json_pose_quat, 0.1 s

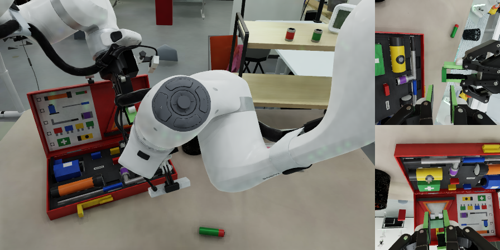R 394 108 155, 61 27 -75, -43 90 -3, 25. L 441 142 193, -61 -34 -71, -65 -30 70, 25. Camera -83 26 582, 79 -4 -61, -2 -100 3
{"right": {"position": [0.394, 0.108, 0.155], "rotation": [0.349, -0.213, 0.910, 0.066], "gripper": 0.025}, "left": {"position": [0.441, 0.142, 0.193], "rotation": [0.333, 0.785, -0.490, -0.182], "gripper": 0.025}}

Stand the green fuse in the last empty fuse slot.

{"right": {"position": [0.396, 0.116, 0.160], "rotation": [0.356, -0.224, 0.905, 0.069], "gripper": 0.000}, "left": {"position": [0.440, 0.142, 0.196], "rotation": [0.352, 0.777, -0.485, -0.192]}}
